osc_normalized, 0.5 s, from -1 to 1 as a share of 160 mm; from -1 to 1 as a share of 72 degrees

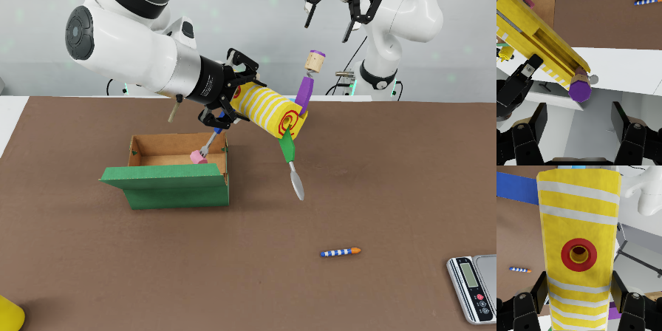R 518 -27 364, -32 67 -67, -56 43 71, 68. L 455 101 477, 68 -34 -65, 25 94 -23, 70. Camera 1064 -33 896, -59 -1 -81, -1 100 0

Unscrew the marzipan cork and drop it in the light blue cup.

[0.003, 0.004, 0.005, 0.000, 0.000, 0.000, 0.36, -0.003, -0.001, 0.000, 0.000, 0.000, 0.000, -0.62]
